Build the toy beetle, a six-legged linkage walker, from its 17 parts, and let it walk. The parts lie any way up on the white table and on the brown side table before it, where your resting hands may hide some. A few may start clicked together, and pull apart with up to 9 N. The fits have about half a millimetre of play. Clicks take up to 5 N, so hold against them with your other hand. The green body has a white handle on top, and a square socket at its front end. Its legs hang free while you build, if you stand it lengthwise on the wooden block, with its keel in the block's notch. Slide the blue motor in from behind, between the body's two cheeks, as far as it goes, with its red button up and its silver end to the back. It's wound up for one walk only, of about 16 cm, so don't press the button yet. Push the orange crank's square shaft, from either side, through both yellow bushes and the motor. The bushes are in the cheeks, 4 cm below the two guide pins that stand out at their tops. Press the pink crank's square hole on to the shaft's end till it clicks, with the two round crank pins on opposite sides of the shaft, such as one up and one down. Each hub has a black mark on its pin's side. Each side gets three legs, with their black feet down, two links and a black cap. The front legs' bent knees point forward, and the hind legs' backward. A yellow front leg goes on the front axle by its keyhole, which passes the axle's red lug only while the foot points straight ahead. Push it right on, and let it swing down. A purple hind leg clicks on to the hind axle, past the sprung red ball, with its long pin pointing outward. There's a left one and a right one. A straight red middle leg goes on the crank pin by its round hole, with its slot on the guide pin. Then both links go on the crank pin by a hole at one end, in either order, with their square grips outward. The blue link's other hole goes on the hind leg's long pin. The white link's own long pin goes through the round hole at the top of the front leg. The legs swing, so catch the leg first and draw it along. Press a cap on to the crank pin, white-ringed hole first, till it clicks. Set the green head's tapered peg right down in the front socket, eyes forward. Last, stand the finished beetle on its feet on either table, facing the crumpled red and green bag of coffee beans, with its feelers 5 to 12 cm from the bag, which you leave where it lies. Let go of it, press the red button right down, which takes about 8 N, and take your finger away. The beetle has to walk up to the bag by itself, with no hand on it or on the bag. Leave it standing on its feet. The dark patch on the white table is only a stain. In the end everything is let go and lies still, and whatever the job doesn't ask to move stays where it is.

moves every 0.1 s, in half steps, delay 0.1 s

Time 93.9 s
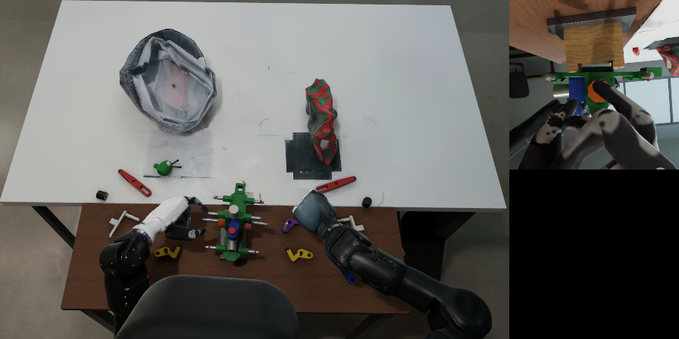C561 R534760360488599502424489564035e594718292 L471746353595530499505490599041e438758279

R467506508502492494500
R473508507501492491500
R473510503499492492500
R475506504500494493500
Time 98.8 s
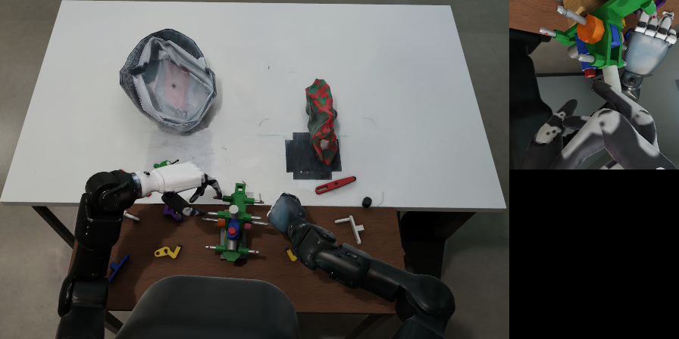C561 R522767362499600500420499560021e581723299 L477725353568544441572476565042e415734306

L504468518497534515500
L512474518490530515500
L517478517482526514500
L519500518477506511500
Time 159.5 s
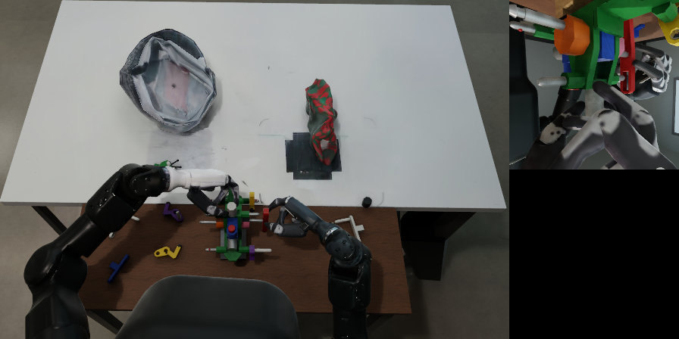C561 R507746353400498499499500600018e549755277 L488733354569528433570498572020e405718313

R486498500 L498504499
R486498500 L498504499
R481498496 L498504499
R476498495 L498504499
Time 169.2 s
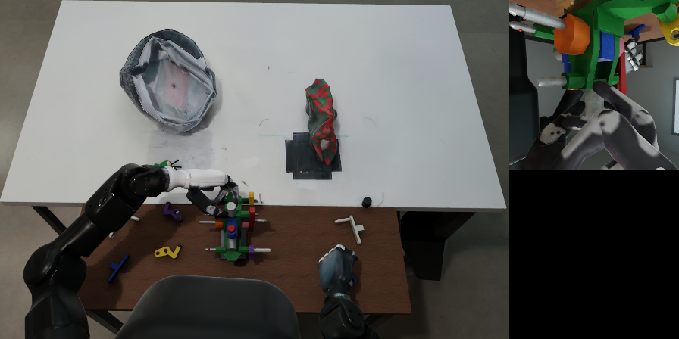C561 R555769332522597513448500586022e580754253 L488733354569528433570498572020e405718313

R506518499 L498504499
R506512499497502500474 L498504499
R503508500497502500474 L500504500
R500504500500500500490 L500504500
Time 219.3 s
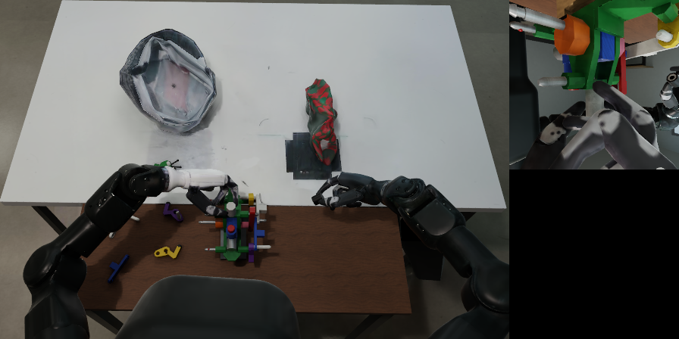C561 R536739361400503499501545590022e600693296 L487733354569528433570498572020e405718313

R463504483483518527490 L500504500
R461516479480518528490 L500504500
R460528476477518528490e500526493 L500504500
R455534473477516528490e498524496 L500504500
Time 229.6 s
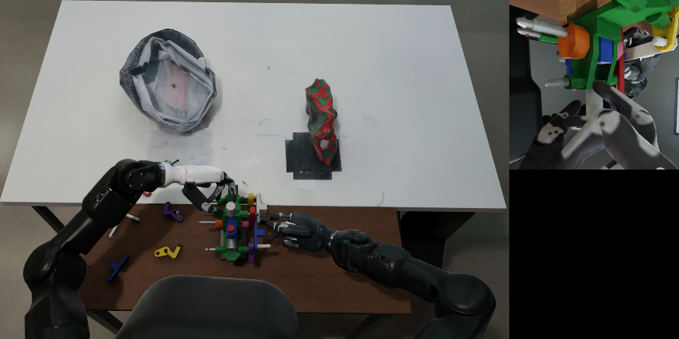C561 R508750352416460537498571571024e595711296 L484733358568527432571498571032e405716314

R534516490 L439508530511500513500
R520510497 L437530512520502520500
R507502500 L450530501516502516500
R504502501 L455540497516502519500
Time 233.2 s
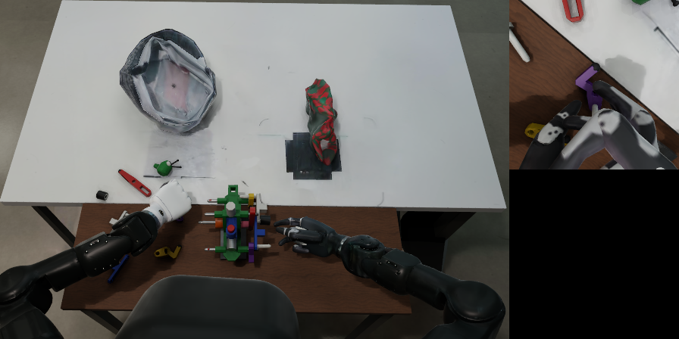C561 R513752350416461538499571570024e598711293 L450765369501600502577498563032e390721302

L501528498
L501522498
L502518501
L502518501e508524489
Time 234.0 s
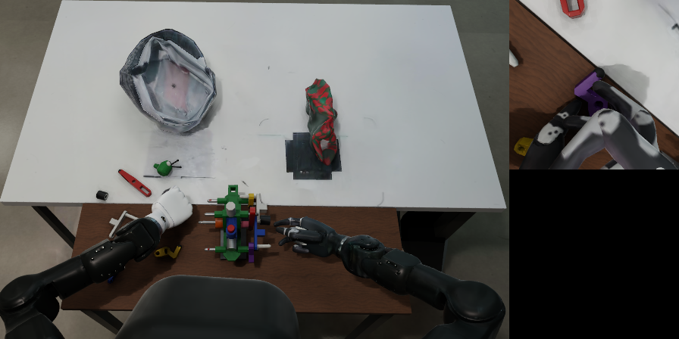C561 R513752350416461538499571570024e598711293 L450773368500600502577499564032e392726300

L503508500500502500469
L503504500500502500469
L503502500500502500483
L502500501498502499483
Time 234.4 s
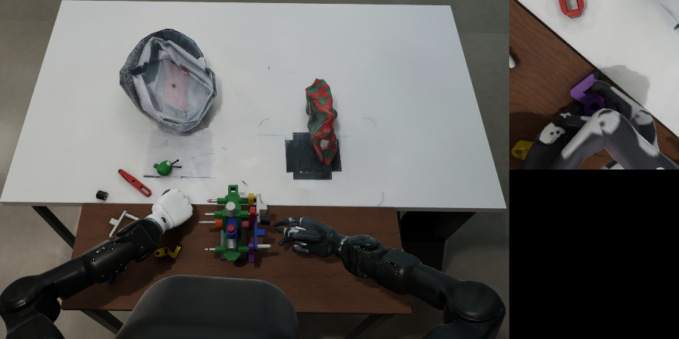C561 R513752350416461538499571570024e598711293 L450774369501600502577498564021e392727299

L502500501498502499483
hold
hold
hold
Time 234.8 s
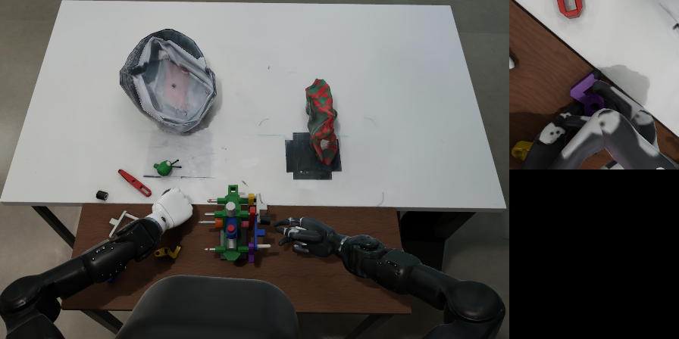C561 R513752350416461538499571570024e598711293 L450774369501600502578498563021e392727299

hold
hold
hold
R504476478511488495505 L501474498
R507454456523478489505 L501450498501500498490
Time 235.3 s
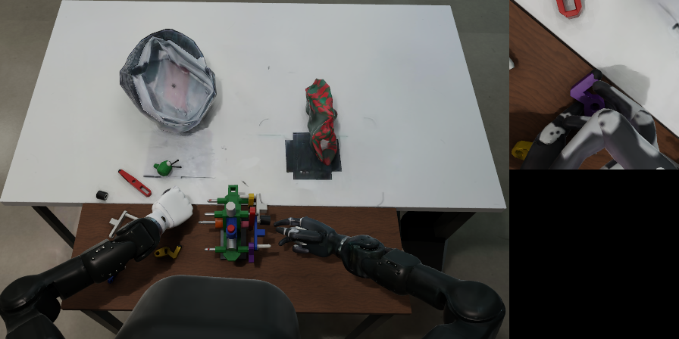C561 R513752349415461536498570571024e598710293 L450774368501600501578499563021e392727299

R511442461527476490506 L507450493500498486490
R509444474527476490505 L507458490500494473490
R503450482528476488506 L508474481497492466490
R498452486528476488505 L507486473494492464490
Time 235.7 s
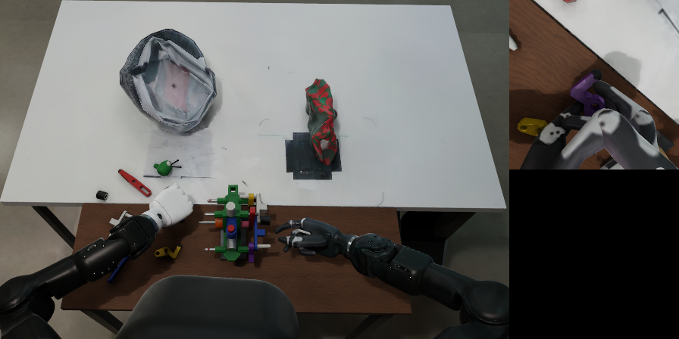C561 R514743342408464513489557581027e602703292 L453766366514599499576490564021e389726298

R494456491527474490506 L505490472494490464490e486540451
R492460494527474490505 L504490474495490462490e491546447
R487464501528476488506 L509494470492492460490
R487466505528476488505 L512496467492492463490
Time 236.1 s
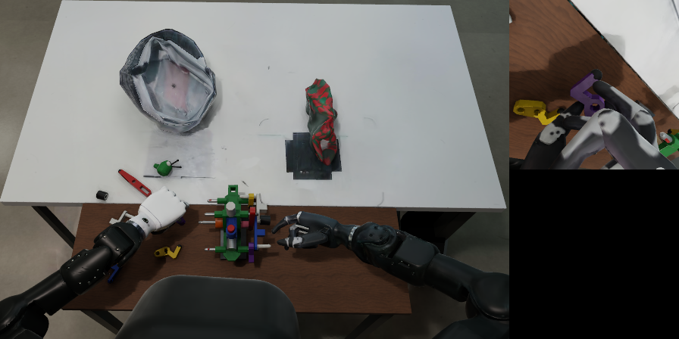C561 R512736338405471489477542588031e602696294 L454763361540592496567474569021e386731290

R481468509527474490505 L511494471494492464490
R478470514527474490505 L511494471494492461490
R470472518527474490506 L508494471494492461490e507542446
R468474521529474491505 L509494470492490463490e511544444
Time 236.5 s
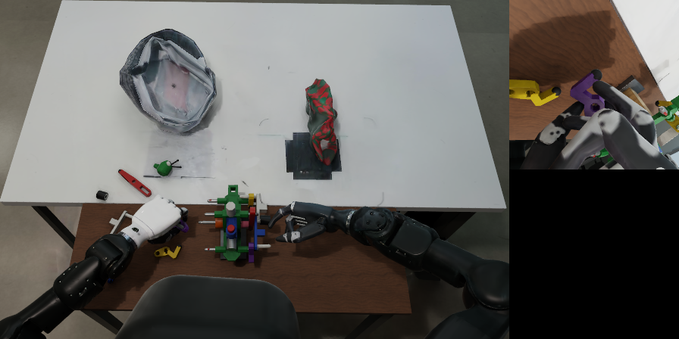C561 R511732340407484468464529589033e599692298 L456761356563577494555460573021e385737281

R464478523529474491505e460492538 L513494468491490461490
R461482526527474490500 L513494468492492463490
R458486531526472491500 L511492471495492462490
R456488535526472491500 L512494469494492461490
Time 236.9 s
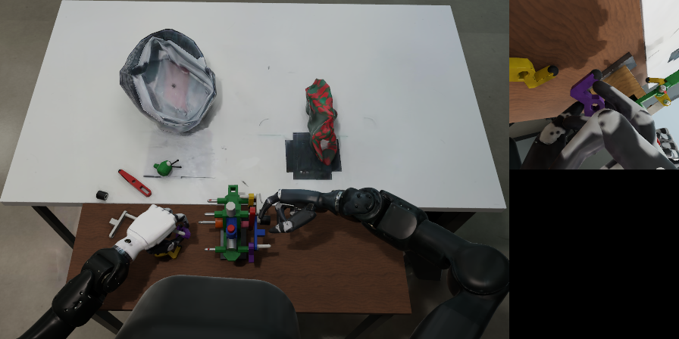C561 R506730344413499450450515585035e592689304 L459759350582557494539451578021e387744272

R451492541526472491500 L512494469492492463490
R448496542527472490500 L512494469492492463490
R446502545523476492500 L510494473493494468490
R448502539516480494500 L508498479495494477490
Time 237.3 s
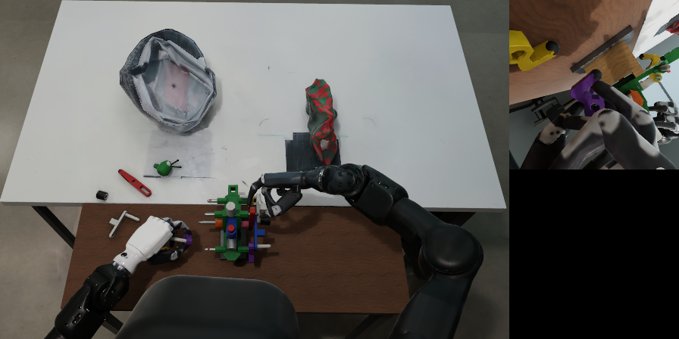C561 R501730353424516437436505577035e581688312 L462757345594533496522447582021e390750263

R455506532513484495500 L506498485497494480490
R463506525511488495500e443522521 L505496486497496483490
R472504515506492499500e462524512 L503498492497498490490
R480504503 L503496490498496486490
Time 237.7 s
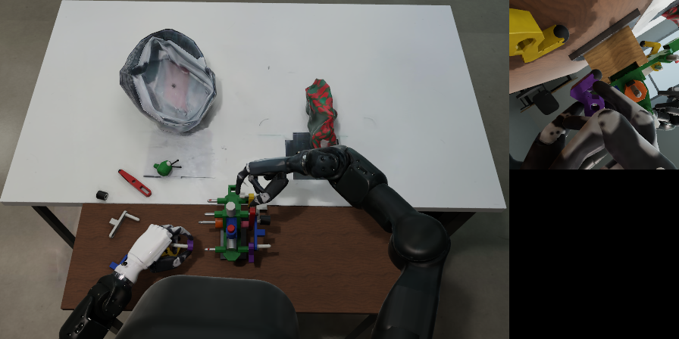C561 R495730359432525432429500571035e570689317 L463757342598520498513447584021e393753257

R491510496 L505492486497496480490
R494504498 L507498483497496480490
R496502499 L505498489499496484490
R496502499 L507500490497496488490
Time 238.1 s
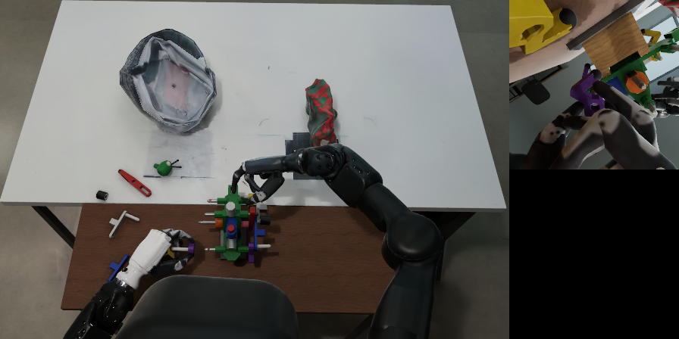C561 R493730359432525431429500570035e568691318 L464755339600508499505447585021e395755254

Re500518497 L510498493497498490490
Re502520497 L512496494499498492490
R500504497 L507496497499498494490
R501504498 L504498498
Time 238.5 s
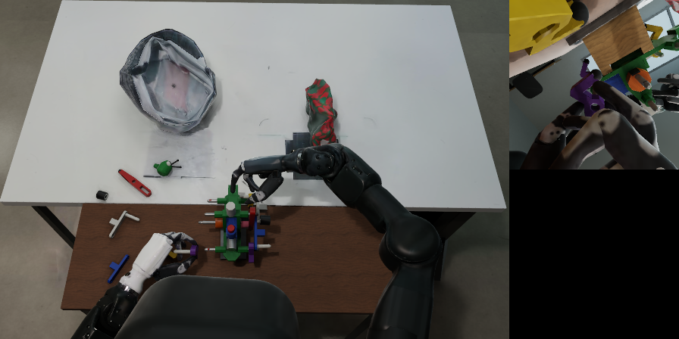C561 R493731359432525431428500570035e568693318 L466755338600502501500449586021e398756252

R499496502
R499496502
hold
hold
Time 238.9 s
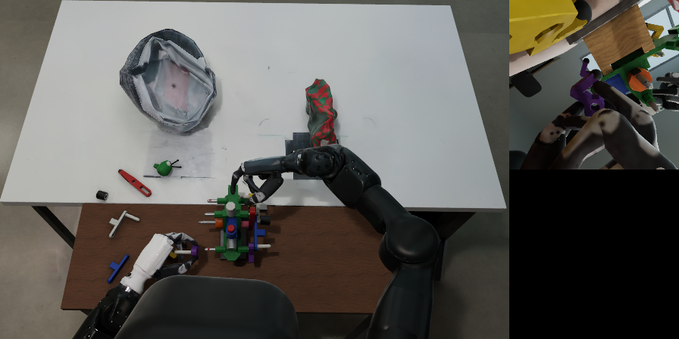C561 R493731359432524431429500570035e568693317 L466755338600501501500449586021e398757252

hold
hold
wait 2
R491504489
R482508480
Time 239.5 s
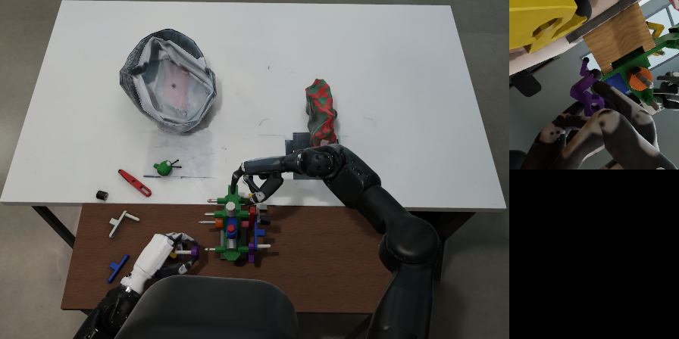C561 R493731359432525431429501570035e568694317 L466755338600501501500449586021e398757251

R482508477
R486506482
R492506487
R495506489
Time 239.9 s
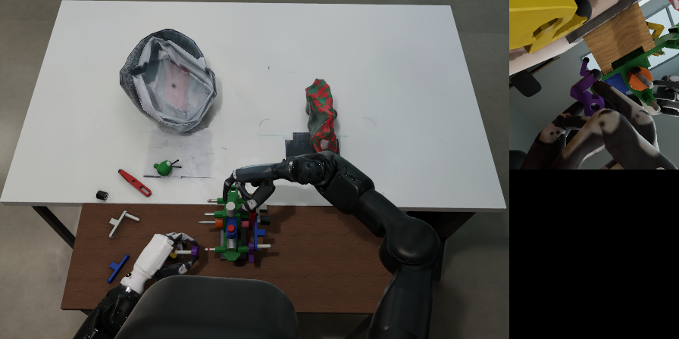C561 R488732355433524430428500569036e568694317 L466755338600501501500449586021e398757251

R494504491
R494504491
R496502495501502498461
R501502498501502498461e504510498
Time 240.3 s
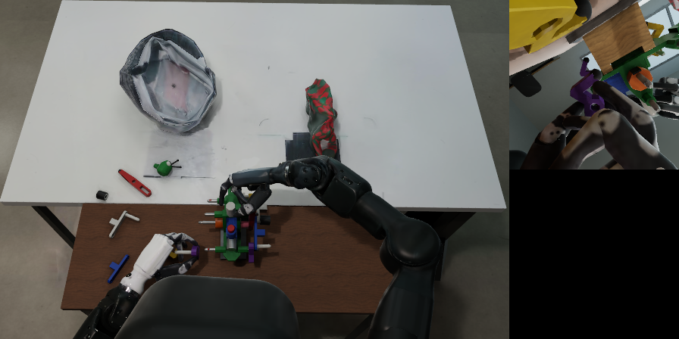C561 R486733353433524430428501569027e569695317 L466755338600501501500449586021e398757251

R503500502503500500485e502510497
R505502503500502500485
R505502503500502500485
R503502502
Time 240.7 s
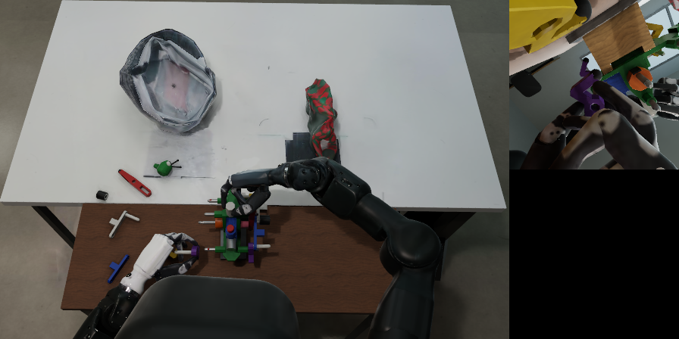C561 R486733352433525430428500570018e569696317 L466755338600501501500449586021e398757251

R503500502
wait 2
R503504502
R502508501
R502508501
R502506501
R502506501
R502506501
R502506501
R502506501
R502506501
R502506501
R502506501 L504498501
R502506501 L510494503500502497490
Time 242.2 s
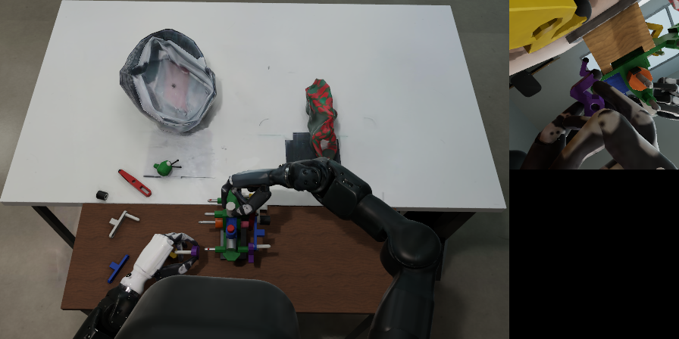C561 R487733352433525430428500569018e569696316 L466755338600501501500449586021e398757252

R502506501 L509494501
R502506501 L512498501
R502506501 L514500500
R502506501 L513500499
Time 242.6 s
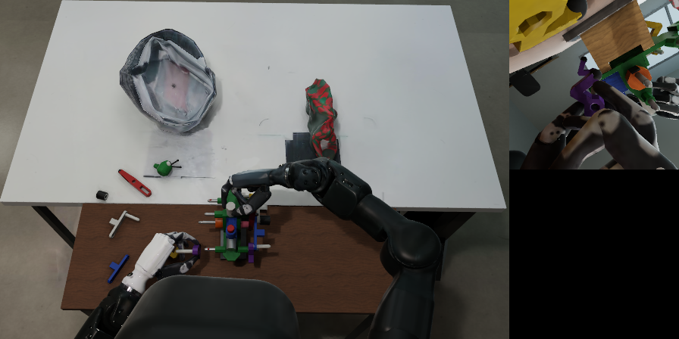C561 R487733352433525430428500569018e569696316 L467754338600500501499449586021e399757252

R500506503 L507500500
R502506501
R502506501
R502506501
R502506501
R500506503
R500506500
R502506501
R502506501
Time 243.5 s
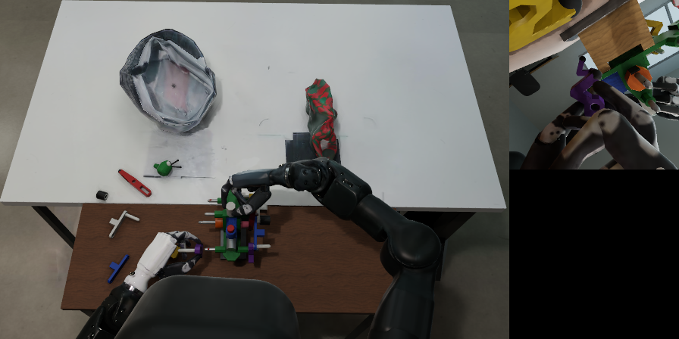C561 R487733352433524430428499569018e569696316 L468754339600499501499449586021e400757252

R502506501 L504504498
R502506501 L507504497503500500490
R502506501 L510502497
R502506501 L508500499
R502506501 L508498499
R502506501 L508500499
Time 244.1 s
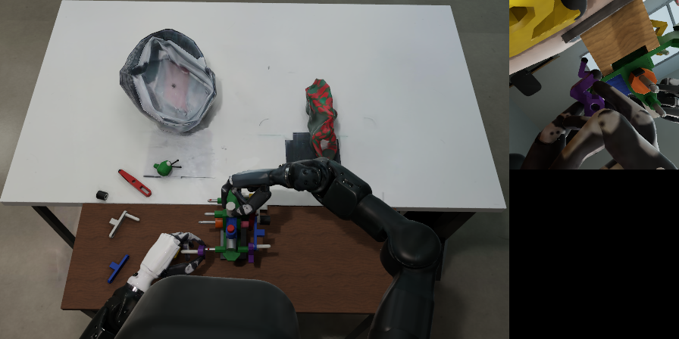C561 R487733352433524430428499569018e569697316 L470755338600500500500448586021e401758252

R502506501 L508502499
R502506501 L508504499
R502506501 L507502497
R502506501 L504502498
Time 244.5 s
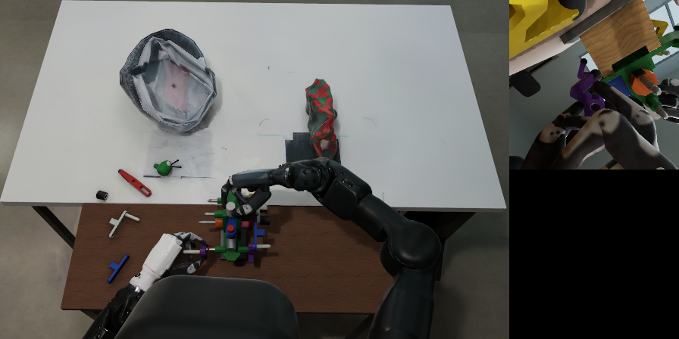C561 R487733352433525430428499569018e569697316 L471755338600499501499448585021e402758252

R502506501 L502502497
R502506501 L502502497
R500506503 L502502497
R502506501
R502506501
R502506501
